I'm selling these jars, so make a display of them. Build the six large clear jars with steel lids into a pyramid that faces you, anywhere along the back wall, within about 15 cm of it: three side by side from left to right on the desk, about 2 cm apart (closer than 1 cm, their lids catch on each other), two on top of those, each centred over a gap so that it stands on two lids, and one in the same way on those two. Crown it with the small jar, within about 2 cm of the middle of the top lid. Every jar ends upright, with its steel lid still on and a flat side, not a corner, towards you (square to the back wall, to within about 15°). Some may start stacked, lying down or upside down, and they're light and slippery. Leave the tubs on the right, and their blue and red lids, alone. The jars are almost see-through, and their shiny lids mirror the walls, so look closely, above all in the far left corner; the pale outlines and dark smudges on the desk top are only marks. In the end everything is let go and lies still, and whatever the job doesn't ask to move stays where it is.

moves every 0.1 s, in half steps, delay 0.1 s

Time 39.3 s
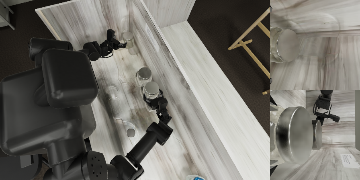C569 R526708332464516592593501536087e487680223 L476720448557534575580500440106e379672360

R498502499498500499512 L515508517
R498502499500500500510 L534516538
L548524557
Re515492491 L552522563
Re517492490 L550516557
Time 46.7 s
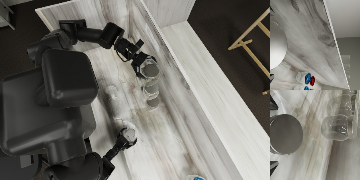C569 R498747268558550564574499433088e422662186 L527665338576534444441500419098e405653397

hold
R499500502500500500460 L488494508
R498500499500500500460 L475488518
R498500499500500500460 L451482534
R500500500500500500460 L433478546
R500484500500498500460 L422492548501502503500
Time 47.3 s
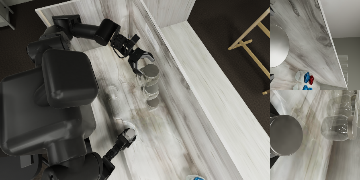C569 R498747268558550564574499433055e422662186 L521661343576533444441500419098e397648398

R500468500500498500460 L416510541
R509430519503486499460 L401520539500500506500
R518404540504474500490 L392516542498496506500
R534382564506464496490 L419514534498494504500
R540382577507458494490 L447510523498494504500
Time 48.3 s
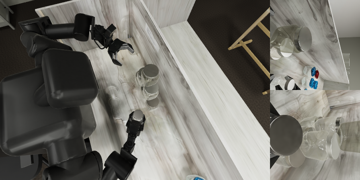C569 R508704294521545587597502475055e447665178 L495661356576535445441500419098e367643383

R539360573507466488490
R536358569507468488490e627538565
R538356565508470486490e634528579
R534354570507468488490
R532358574505468489490
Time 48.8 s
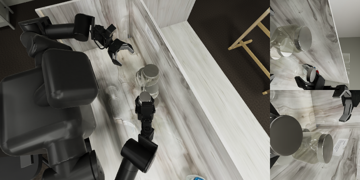C569 R515673311497541591600497505055e478673193 L495661356576535444441500419098e367643383

R532372591497468492490
R526386604491466496490
R521420617487470499490
R517452620485476500490
R508480590489486500490
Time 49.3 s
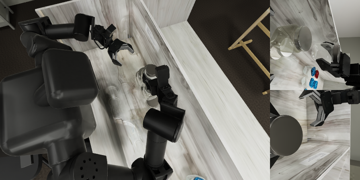C569 R520649335472547584595499532055e512662222 L495661356576535444441500419098e367643383

R506488559496494498490
R502498527
R501498509
hold
hold
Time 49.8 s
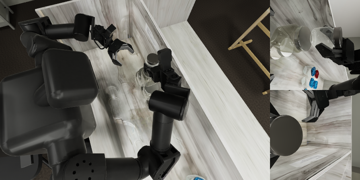C569 R521647345469550581593500536055e518656234 L495661355576535444441500419098e367643383

R503512499
R503526499
R502538496
R502536496
R503526499
R503520499
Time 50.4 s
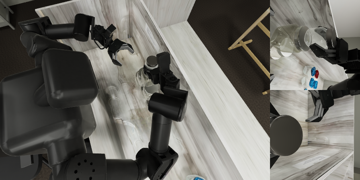C569 R521653345468550581593499537055e517658232 L495661355576535444441500419098e367643383

R503512499
R503506497
R503502497
R503502499
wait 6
R501502498500500500519
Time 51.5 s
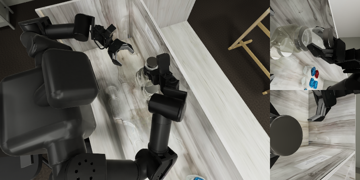C569 R521654345469550581593500536055e516659231 L495661355576535444441500419098e367643383

R501500498500500500519
R501500498500500500517
R500500500500500500506
hold
hold
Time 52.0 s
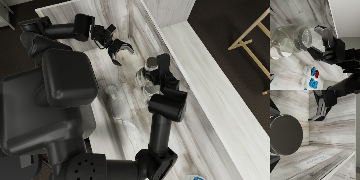C569 R521655345469550581593500536073e516659231 L495661355576535444441500419098e367643383

hold
R503492488500500500533
R507486477500500500533
R519472454500500500524
R524462436500500500508
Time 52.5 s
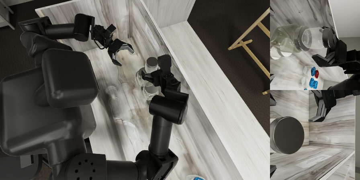C569 R522653341468550581593500537102e517658228 L495661355576535444441500419098e367643383

R524466432
R517478433
R506496422
R503504410
R499508428
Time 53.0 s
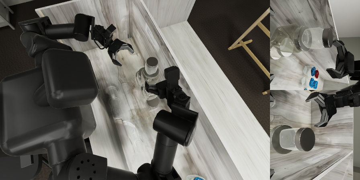C569 R526647324468550581593500537107e517656215 L495661355576535444441500419098e367643383

R500506452
R498502480
R499500493
hold
hold
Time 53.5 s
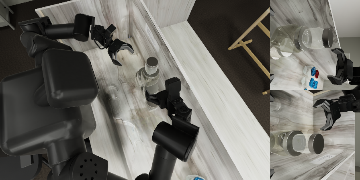C569 R526648316469550581593500536107e514657207 L495661355576535444441500419098e367643383

hold
hold
hold
hold
hold
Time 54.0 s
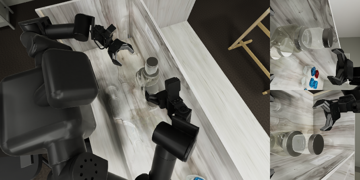C569 R526648316469550581593500536107e514657207 L495661355576535444441500419098e367643383

hold
hold
hold
hold
hold
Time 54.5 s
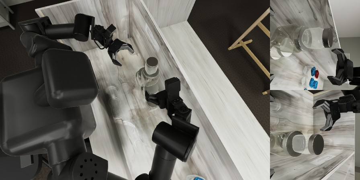C569 R526648315469550581593500536107e514657207 L495661355576535444441500419098e367643383

done
